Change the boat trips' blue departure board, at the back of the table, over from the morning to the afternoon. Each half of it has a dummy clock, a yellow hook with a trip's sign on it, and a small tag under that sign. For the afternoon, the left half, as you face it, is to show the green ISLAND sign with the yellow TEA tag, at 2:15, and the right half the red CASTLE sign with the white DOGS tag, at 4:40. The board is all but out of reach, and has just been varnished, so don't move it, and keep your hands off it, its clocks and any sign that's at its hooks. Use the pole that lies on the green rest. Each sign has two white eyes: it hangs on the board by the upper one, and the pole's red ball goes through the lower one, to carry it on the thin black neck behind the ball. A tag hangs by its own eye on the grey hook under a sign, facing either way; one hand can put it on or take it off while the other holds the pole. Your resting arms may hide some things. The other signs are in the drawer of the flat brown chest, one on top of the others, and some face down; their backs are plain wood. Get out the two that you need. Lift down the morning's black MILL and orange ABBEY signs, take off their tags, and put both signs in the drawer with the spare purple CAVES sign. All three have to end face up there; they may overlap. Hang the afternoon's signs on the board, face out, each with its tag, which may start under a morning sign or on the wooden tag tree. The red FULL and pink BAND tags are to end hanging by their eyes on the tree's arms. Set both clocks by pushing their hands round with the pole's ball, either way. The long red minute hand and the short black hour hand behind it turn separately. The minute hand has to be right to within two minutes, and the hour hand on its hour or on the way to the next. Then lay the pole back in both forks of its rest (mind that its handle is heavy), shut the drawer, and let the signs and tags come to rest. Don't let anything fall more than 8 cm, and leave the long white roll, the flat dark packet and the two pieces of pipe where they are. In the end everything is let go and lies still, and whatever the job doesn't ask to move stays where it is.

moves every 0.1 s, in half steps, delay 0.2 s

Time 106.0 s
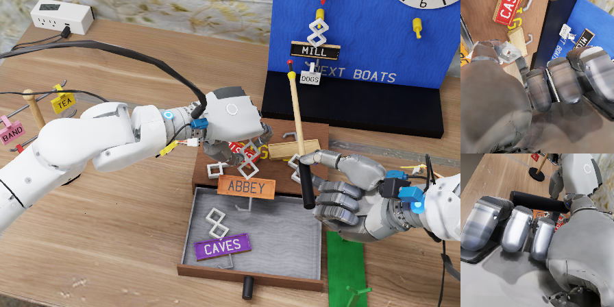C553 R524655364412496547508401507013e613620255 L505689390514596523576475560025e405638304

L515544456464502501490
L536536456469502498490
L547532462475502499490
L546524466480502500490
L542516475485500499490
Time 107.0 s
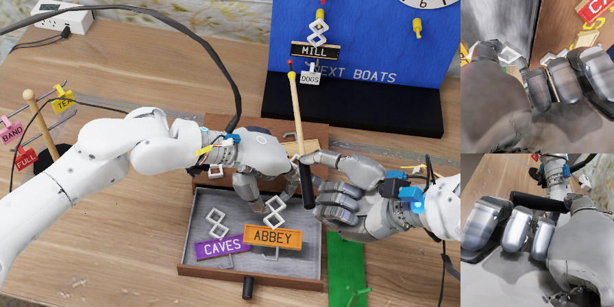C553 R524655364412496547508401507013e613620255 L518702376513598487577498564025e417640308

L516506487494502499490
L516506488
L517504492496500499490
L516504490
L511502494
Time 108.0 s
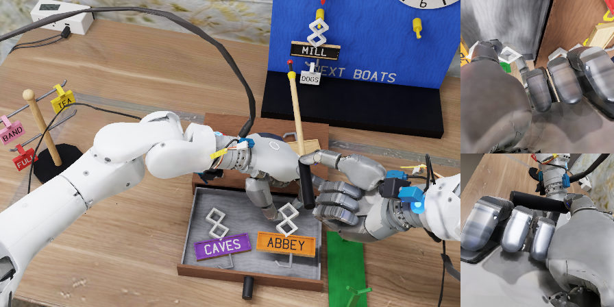C553 R524655364412496547508401507013e613620255 L523703373514598483577500564025e421641309

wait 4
L500516500
L498530500
L496534499
L498526500
L500516500
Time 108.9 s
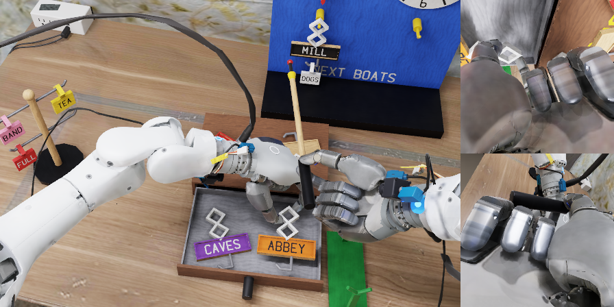C553 R524655364412496547508401507013e613620255 L523708373514598483577500564025e422642309

L500512502
L500512502
L498514502
L500512500
L500512502
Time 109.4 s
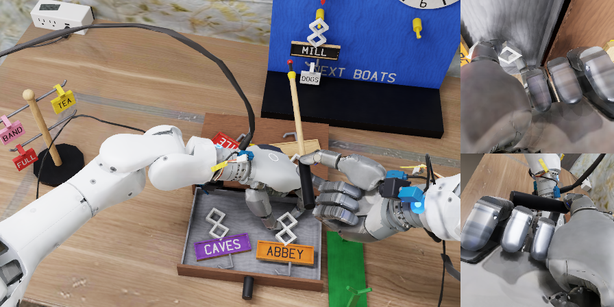C553 R524655364412496547508401507013e613620255 L523712373514597483577500564024e423642309

L500508502
L498504502
hold
hold
hold
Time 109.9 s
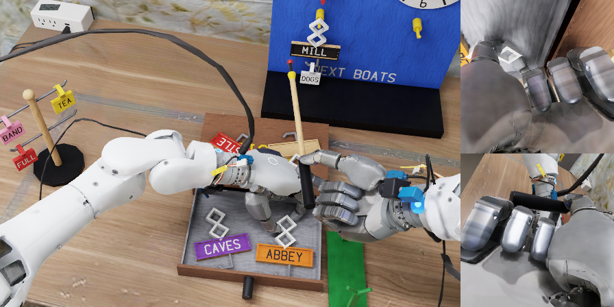C553 R524655364412496547508401507013e613620255 L523714373514597483577500564024e424642309

L500498502500502500516
L500498500500502500516
L500498502500500500509
hold
hold
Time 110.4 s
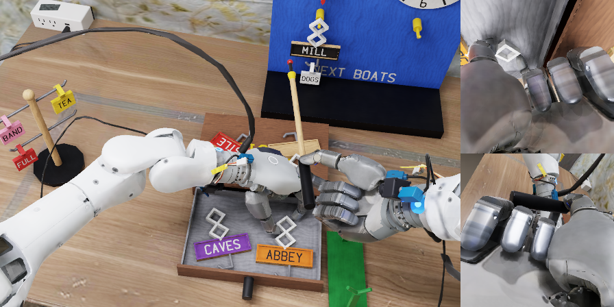C553 R524655364412496547508401507013e613620255 L523714373514598483577500564035e424642310

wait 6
L500484500500500500517
L500468500500500500517
L495444505504500501508
L489432508509502502500
L493450508508502500500
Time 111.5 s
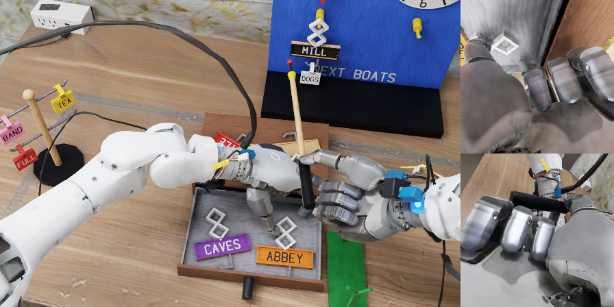C553 R524655364412496547508401507013e613619255 L522706373513598484578501563051e422641309

Re507484503 L484472513520504506500
Re507482503 L475484517529506512500
L471480518533508513500
L471480518535510513500
L471482518535510513500
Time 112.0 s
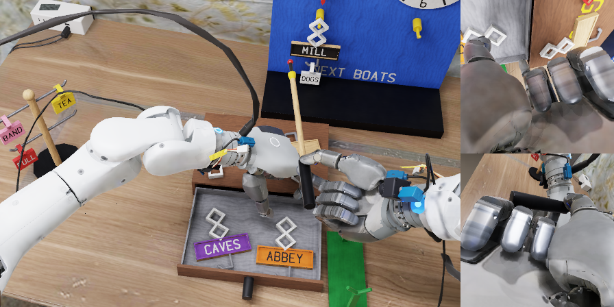C553 R525655364412496547508401506013e614618255 L518698378504600505581493558051e415639308

L473484516533510513500
L473484516533510513500
L473482516535510513500
R508508517500502498490 L473484516535510513500
R513520532499504496490e494498522 L474486514533510513500
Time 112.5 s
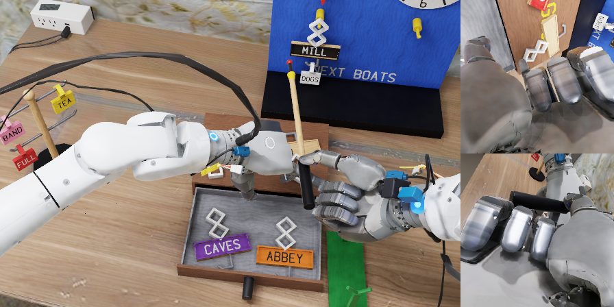C553 R525655364412496547508401507013e613618257 L511693384494593537587486547051e407637306

R514526540e491500526 L472486514534508515500
R514526540499504496490 L472484514534510515500
R514526540 L474484512533510513500
R513524540498504498490 L472486514533510513500
R514526540497504496490 L472488512533510513500
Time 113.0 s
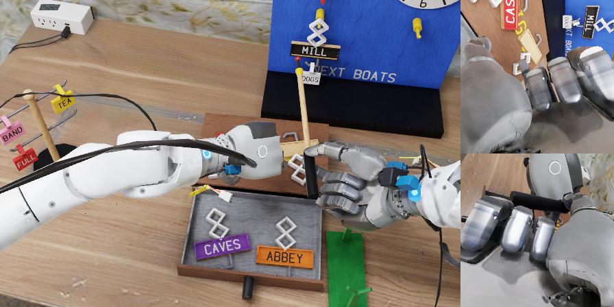C553 R528661373413498550506400507013e612618261 L505688388488577562592485537051e401636303

R514526540499504496490 L472488512533510513500
R514526540499504496490 L472488512531510514500
R514524538497504496490 L472488512531510514500
R514524540 L472488514534510515500
R514524540499504496490 L472490512534510515500
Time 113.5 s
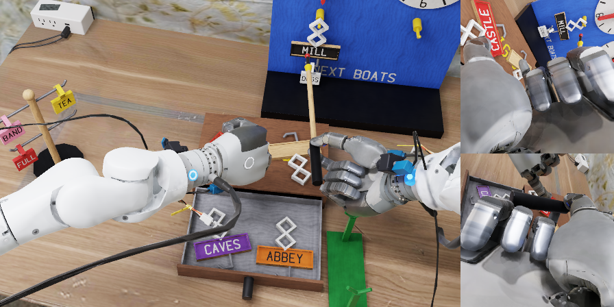C553 R532668384415502553503400509013e607621268 L498683394486549586597487523051e394633299

R514526540499504496490e484494530 L474490512531510514500
R512524538500504498490e484494530 L474490512529508512500
R509516525 L483498506518504508500
R504512520 L483502506516504509500
R505510523498500498490 L483496508520506510500
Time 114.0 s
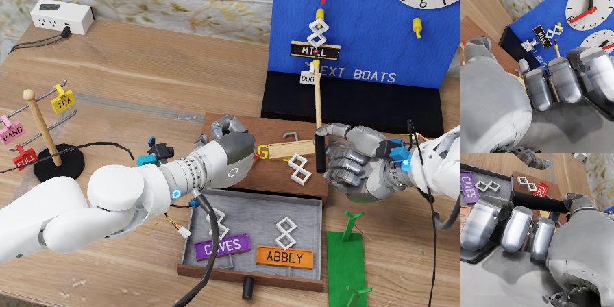C553 R535673392417504556502400509013e603621275 L492679398488524596599492514051e390632296

R507510523 L479496508518506508500
R503506516 L486502503511504506500
R500504512 L489502504511502504500
R499504515 L489500504511504506500
R499502516 L487500505511504506500
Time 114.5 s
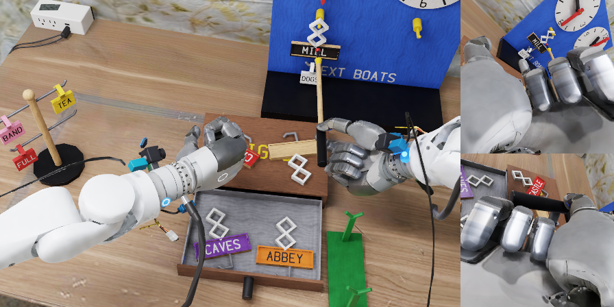C553 R536675396417505556501401510013e601620279 L489677400491510599600496509051e389631295

R501502516 L487498505511504506500
R501502514 L489500504511504506500
R500502510 L490502502509502504500
R499502504 L494506499
L497506496
